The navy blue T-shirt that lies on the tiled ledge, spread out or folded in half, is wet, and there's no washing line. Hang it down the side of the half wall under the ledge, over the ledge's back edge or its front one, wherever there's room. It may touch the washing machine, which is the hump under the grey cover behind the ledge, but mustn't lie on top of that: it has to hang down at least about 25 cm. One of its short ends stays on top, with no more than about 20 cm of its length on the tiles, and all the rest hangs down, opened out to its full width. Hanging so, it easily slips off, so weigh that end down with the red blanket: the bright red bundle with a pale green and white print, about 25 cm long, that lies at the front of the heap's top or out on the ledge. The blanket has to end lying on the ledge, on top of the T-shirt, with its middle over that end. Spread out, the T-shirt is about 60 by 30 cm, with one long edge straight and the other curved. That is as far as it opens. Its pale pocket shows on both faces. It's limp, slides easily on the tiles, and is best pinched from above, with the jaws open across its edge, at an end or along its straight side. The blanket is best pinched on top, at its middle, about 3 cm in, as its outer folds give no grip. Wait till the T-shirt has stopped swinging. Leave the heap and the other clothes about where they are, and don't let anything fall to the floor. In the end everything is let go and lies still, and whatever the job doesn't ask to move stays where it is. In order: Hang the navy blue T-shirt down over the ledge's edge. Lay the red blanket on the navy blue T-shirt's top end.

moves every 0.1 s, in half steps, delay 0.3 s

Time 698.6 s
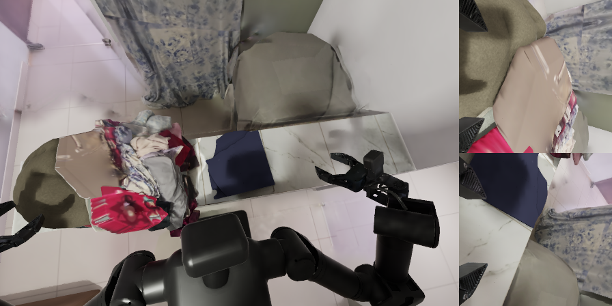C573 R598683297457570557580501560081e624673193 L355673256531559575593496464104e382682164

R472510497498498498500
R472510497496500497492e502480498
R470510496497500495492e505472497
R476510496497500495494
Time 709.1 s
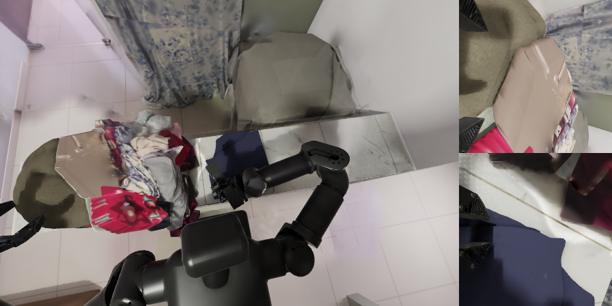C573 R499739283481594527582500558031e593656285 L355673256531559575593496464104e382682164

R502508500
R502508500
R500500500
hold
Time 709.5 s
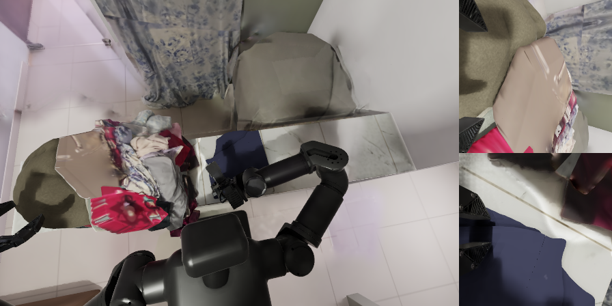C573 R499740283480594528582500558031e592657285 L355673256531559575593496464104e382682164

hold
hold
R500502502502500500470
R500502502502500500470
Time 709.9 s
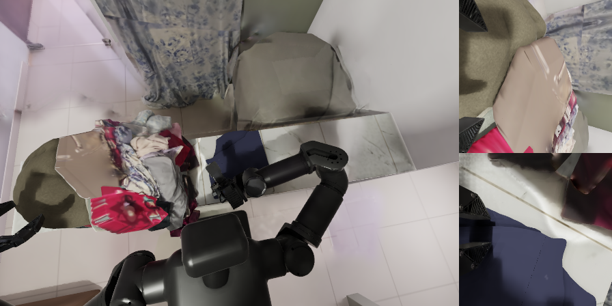C573 R499741283481594528582500558031e592657285 L355673256531559575593496464104e382682164

R500502498500500500478
R505504497498500500491
R504502499498500500492
R502502498500500500492
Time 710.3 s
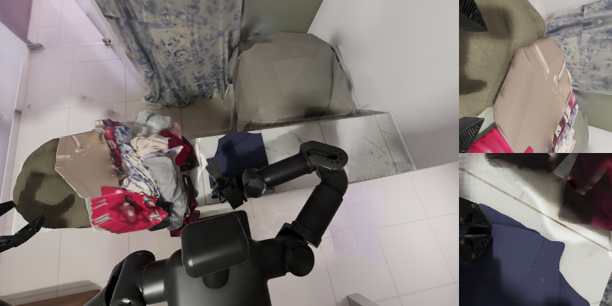C573 R499740284480594529582500558010e592657286 L355673256531559575593496464104e382682164

R504476501502500511492
R506450501504500523492
R511424506506502532492
R517412509508504534492
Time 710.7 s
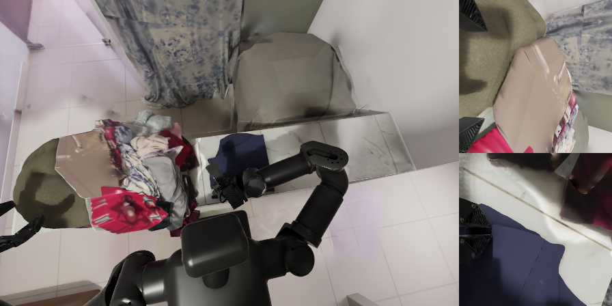C573 R499741283480594528582500558009e592657285 L355673256531559575593496464104e382682164

R526410513508506532492
R532412514509508530492
R520444512505506517492
R506476509503502507492
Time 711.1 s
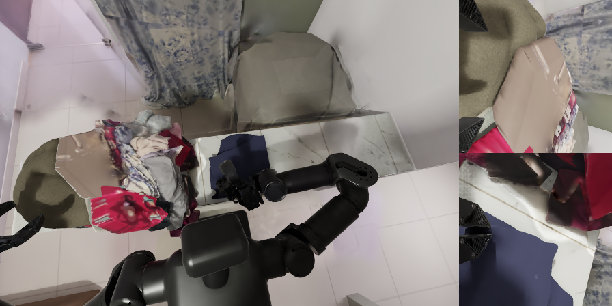C573 R502727283461587530581516557009e610655271 L355673256531559575593496464104e382682164

R497492504
R499494506
R499494506
R499494506
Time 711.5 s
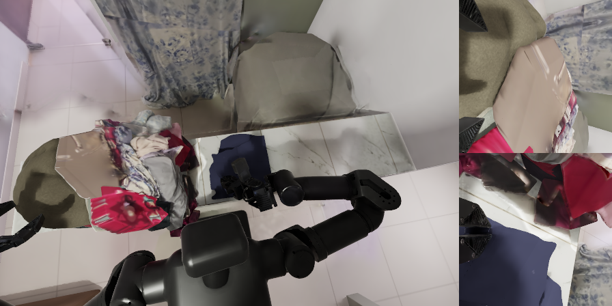C573 R505719284453582533580524555009e620655258 L355673256531559575593496464104e382682164

R499496504
hold
hold
hold
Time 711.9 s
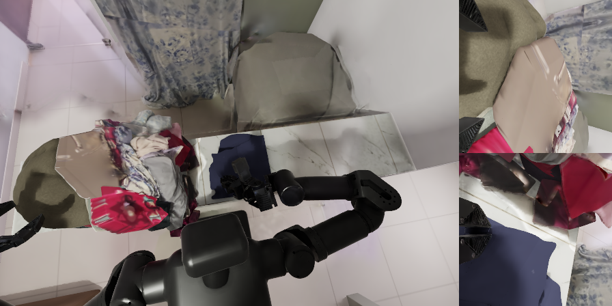C573 R505718284453582533580524555009e620655258 L355673256531559575593496464104e382682164

R512476502501502514492
R524454502501504529492
R538442505502508535492
R542440506502508535492
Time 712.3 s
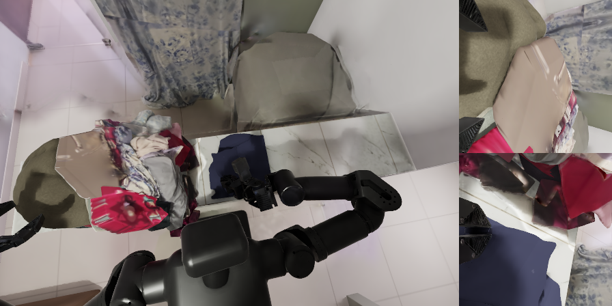C573 R505717284451581533579525555009e622655254 L355673256531559575593496464104e382682164

R547438509502508535492
R553436512504508535492
R564430516504512535492
R572426516504512533492
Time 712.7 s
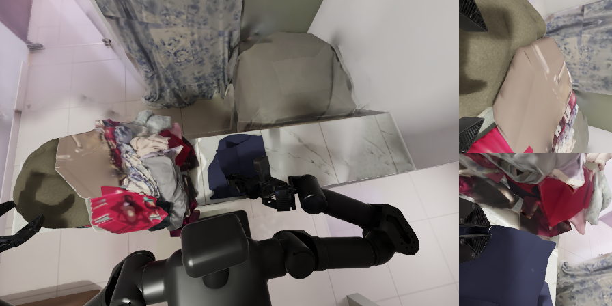C573 R511706284434567535572544553009e630661226 L355673256531559575593496464104e382682164

R580428517505512529492
R586430518504512523492
R592434517503514515492
R596438518504514509492
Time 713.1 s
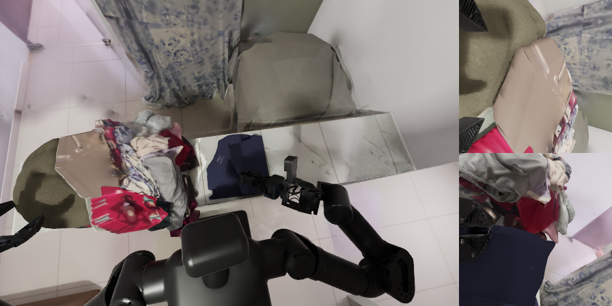C573 R523692285421548539562560551009e627670200 L355673256531559575593496464104e382682164

R569460513503510505492
R537480509502506500492
R516492503
R516494503500502500492
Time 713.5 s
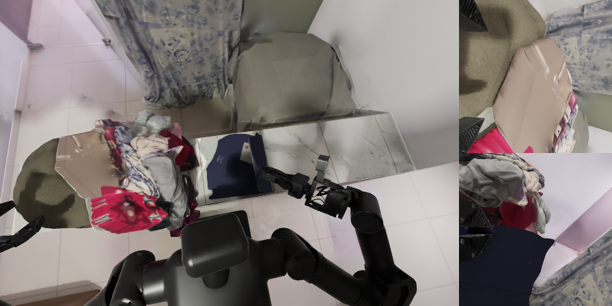C573 R541680288420540546559565547009e622674189 L355673256531559575593496464104e382682164

R514494503
R512494500500502500492
R510494500
R510496502
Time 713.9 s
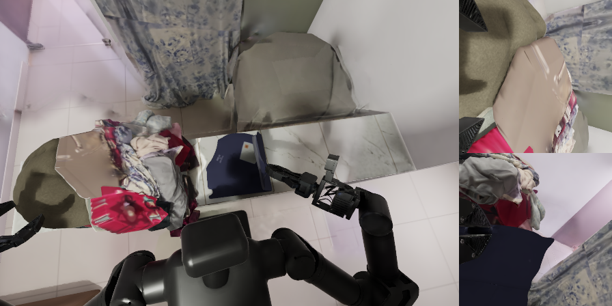C573 R545678289421539548561565546009e622674189 L355673256531559575593496464104e382682164

R510496502500502500492
R508496501
R508498500
R508498501
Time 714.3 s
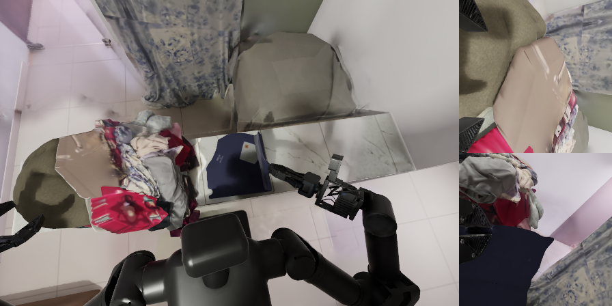C573 R548677289422539549561564546009e622674188 L355673256531559575593496464104e382682164

R508498501500502500492
R506496501
R506496499
R508498501500502498492
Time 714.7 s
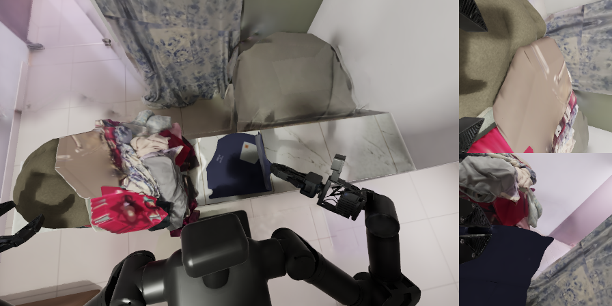C573 R549677289422539549562564546009e622673188 L355673256531559575593496464104e382682164

R508498501
R508498500
R508498500
R504498501
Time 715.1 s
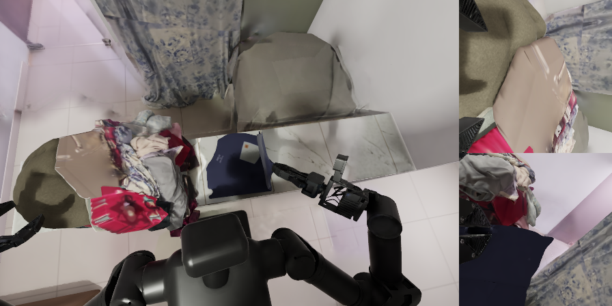C573 R551676289423540550562563545009e622673188 L355673256531559575593496464104e382682164

hold
hold
hold
hold
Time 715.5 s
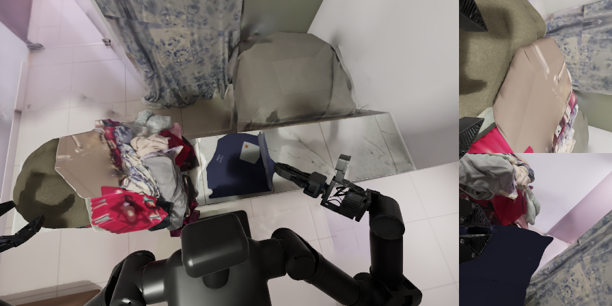C573 R552675289424540551563563545009e622673188 L355673256531559575593496464104e382682164

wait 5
R512498500500502500492
R524498502500504500492
R532496504500506500492
R532496502
R530496502500504498492
R530496504
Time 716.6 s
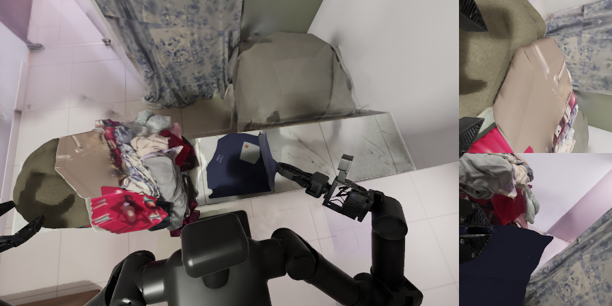C573 R555675290424540551563564544009e622673187 L355673256531559575593496464104e382682164

R532496504500504500492
R528496503500504500492e498488491
R528498501500504500492e498486489
R532502502498506498492
